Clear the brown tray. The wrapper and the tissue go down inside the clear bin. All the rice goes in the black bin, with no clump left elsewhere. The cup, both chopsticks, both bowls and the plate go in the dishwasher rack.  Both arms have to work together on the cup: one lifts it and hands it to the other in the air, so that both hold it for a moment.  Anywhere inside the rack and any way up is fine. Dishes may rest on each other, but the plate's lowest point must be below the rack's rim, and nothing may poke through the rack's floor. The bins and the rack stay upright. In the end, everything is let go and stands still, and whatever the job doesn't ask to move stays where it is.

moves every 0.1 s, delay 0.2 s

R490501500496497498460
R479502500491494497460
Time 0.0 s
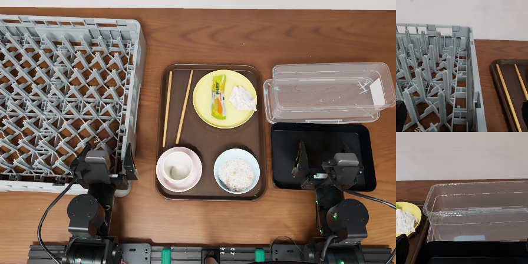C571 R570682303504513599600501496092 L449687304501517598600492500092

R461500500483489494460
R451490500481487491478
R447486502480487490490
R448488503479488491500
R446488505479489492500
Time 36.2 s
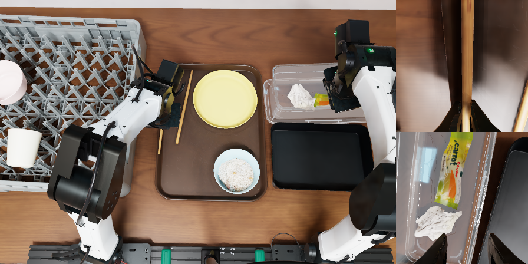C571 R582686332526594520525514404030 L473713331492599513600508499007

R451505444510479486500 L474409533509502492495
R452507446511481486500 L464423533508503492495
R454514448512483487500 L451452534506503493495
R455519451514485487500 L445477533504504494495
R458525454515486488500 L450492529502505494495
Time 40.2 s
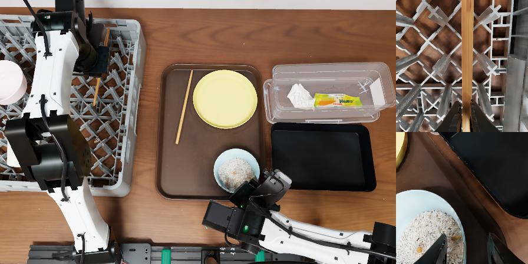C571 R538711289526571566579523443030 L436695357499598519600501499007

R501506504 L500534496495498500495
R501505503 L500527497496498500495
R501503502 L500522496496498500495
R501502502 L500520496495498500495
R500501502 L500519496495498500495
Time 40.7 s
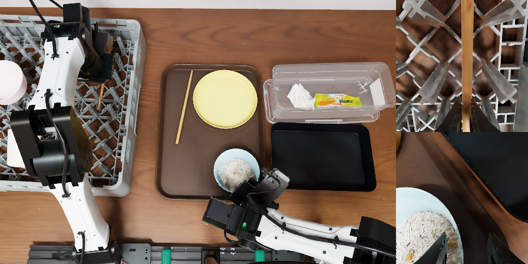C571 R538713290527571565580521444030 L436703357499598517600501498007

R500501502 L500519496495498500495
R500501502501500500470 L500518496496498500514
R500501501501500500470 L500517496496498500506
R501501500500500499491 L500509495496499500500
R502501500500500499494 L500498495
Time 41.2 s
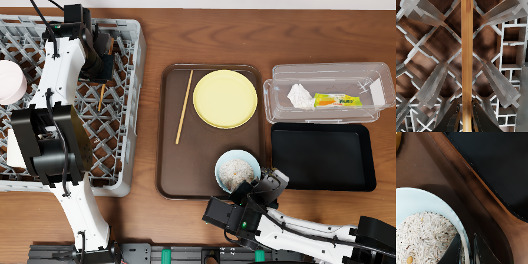C571 R538713290527570566580522444007 L436705357499599516600501499015

R502495500500500499494 L500474493
R502489500500500499494 L500453495
R503472501499498499494 L520442496506501500512
R501455503499496500494 L540441495510502501512
R503439511498486502494 L562450488511504500506
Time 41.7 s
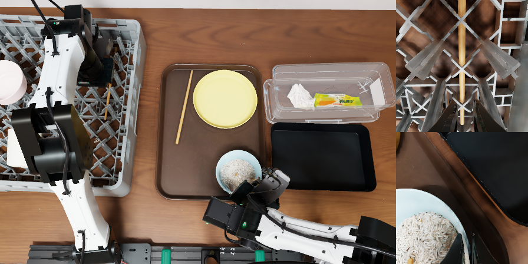C571 R541713289531570564581515444007 L437700352500600508600500500018

R508432517496476500494 L578459485511505500500
R526442520493467494494 L580478479509504499500
R535454522491460488494 L576492479508502499500
R543472522489454484494 L568511479507501499500
R545486522488449483494 L563522481507501499500
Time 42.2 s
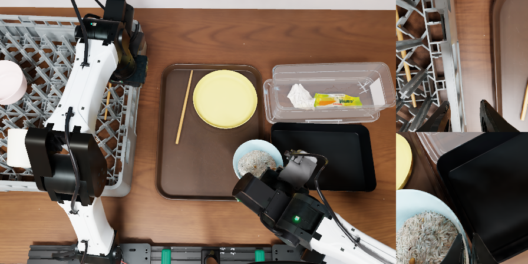C571 R553692295521574564589513457006 L466691346502598518600500490024

R547492523487444483494 L550529482506500499500
R547493525488439485494 L541530484506500500500
R547489530490435487494 L527519488505499500500
R548482538494433490494 L518510492504499500500
R551478543498433491494 L508500497504499500500
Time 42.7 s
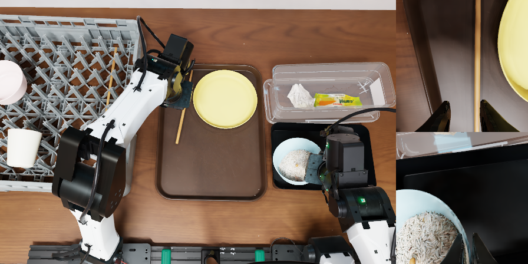C571 R578695299513587548599491490006 L488706339503597524599500485024

R553479543499434491494 L504496498503499500500
R554481542501437490494 L502494498
R553482542503441489494 L503493499
R540482535506452490494 L503493499
R531483530507462492494 L504493499
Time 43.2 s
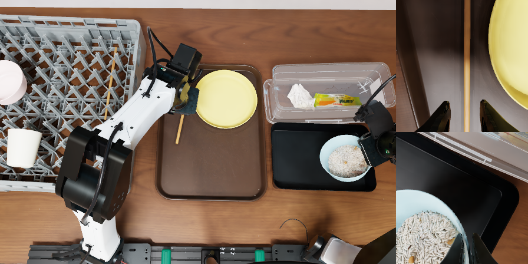C571 R604695308490595531584492553006 L489708339503597525599500487024

R514484521507475495494 L503492499
R504485516508485498494 L502492500
R498485511507492500494 L501493501
R497485510506496501494 L501496501
R497485510506497502494
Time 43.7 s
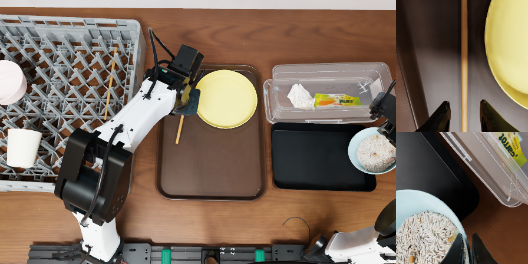C571 R614695313488595528563485576006 L490707338503596527599500487024

R497485511506498502494
R497488509505499502494
R497493505503500502494
R498496502
R499498501
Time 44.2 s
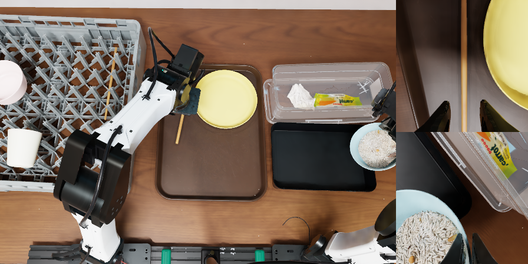C571 R613692315486594532561483577006 L490706338503596527599500487024

hold
hold
hold
R499499500501500494494 L500506500
R497498500501500489494 L500513500
R493498497501501479494 L499529499
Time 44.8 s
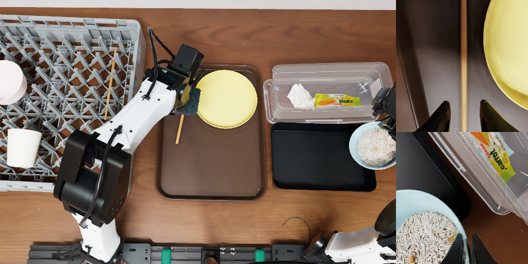C571 R613691315485593533561482577006 L491706339504596528599500487024

R487497493501501472494 L498543497
R485499490500503466494 L497544495496500502500
R487502487499505463494 L495543492494500503500
R490506486499507462494 L496534493495500503500
R493507485499508461494 L497526495496500502500
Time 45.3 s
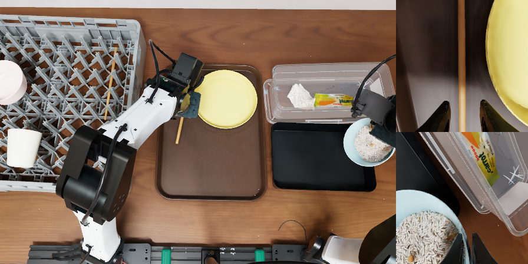C571 R606691318515590540547458577006 L491716340505595530599499486024

R497505484499509462494 L497521496496500502500
R499501484500510463494 L497520496496500502500
R502496485502510465494 L497519495496500502500
R503491486503509467495 L497518495495500502500
R504489486503509470494 L497517495495500502500
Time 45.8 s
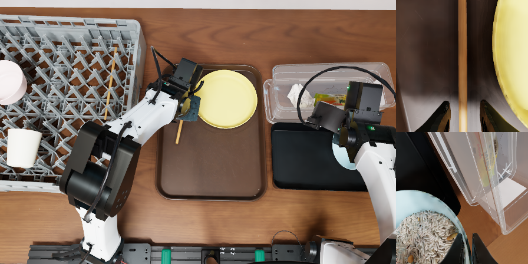C571 R597695317549577541525442578006 L491719340505595531599499486024

R504488487504508472495 L497516495496500502500
R503490488504507472495 L497515496496500502495
R501493488503507472494 L497515496496500502495
R500495488502507472495 L497512496496500502491
R500496488503507473495 L498507498498500501493
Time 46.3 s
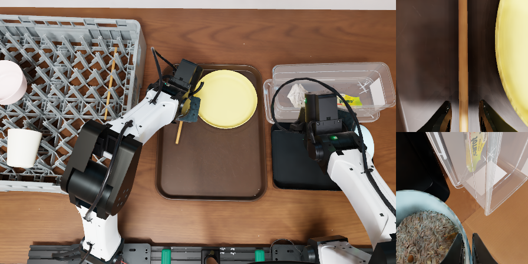C571 R593693316569558543508434575006 L491721339504596529599500486019

R501495489503506474495 L498504499499500501484
R500495489503506474495 L498504499499499501487
R500496488503505476495 L497504499499499501494
R500496488503505477495 L497503499499499501494
R503495489503504482495 L498497499499500501494
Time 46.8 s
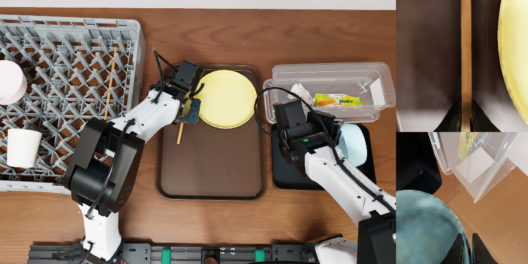C571 R590694316582539543493433574006 L491722339504596528599500486007

R505495490503504487495 L498490498
R506495490502503490495 L497470500
R505497491501503491495 L497450503
R504498491500502492495 L487429511503499498494
R504498491500502492495 L476412521506498495494
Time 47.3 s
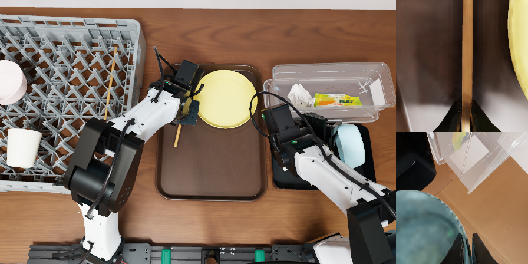C571 R590693316585530542488432572006 L488720335499598520599504487007

R504498493500502494495 L465403529509497494494
R503497496501501496495 L461403528509498493494
R501498498 L453418525507500494494
R501499498 L446431523506501494494
L437451523506502495494
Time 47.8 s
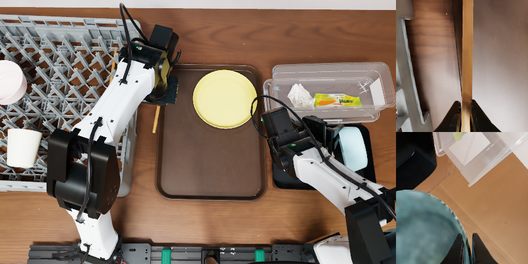C571 R591693314588525541486432572006 L471693340496599514600505495007

L433469523505502496494
L431488521501503497494
L430496520500503497494
L438497520502504497494
L445495518503504497494
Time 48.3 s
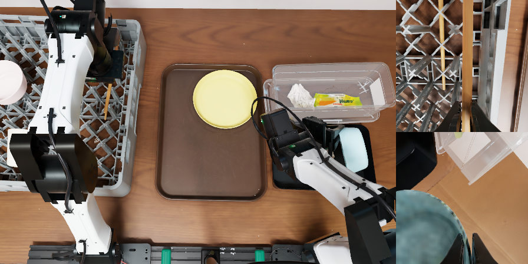C571 R591693313588524541485432572006 L440686347496599511600504502007

L463492514504505497494
L476490513505505498494
L491487509506505498494
L499485508507504498494
L501484506506503497494
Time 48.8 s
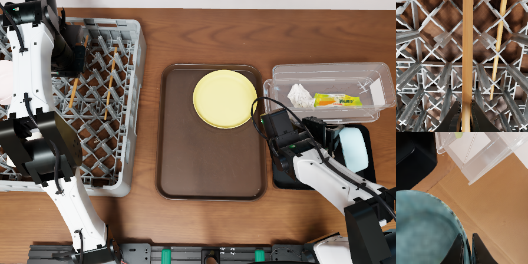C571 R591693313588524541485432572006 L423689351497600508600503502007

L501484505506503497494
L501484506506502497494
L501485506506502498494
L501487504505501498494
L501490502503501499494
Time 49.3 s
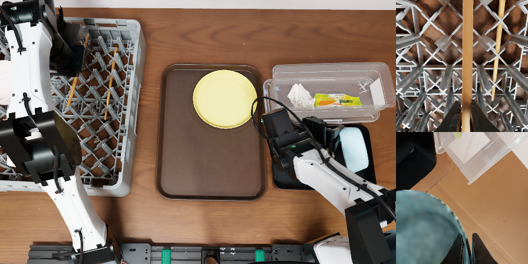C571 R591693313588524541485432572006 L423688352498599511600502500007

L500490501503500499494
L500492501
L500494500
L500495499
L500495499
